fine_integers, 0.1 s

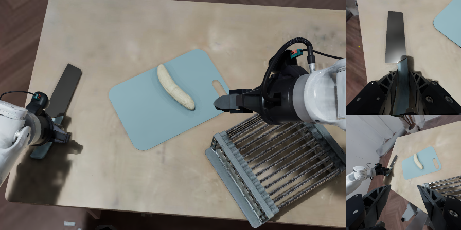R 493 -16 282, 19 65 -74, 33 -75 -57, 62. L 502 393 16, 37 -9 -93, -22 -98 1, 24. Camera 173 57 1003, 38 5 -93, 12 -99 0
49322,-1562,28239,-24157,-3332,-3865,6157,50177,39320,1577,30196,-3287,5871,2431

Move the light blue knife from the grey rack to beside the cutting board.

49310,-1557,28231,-24178,-3333,-3863,6216,50159,39312,1566,30208,-3282,5837,0
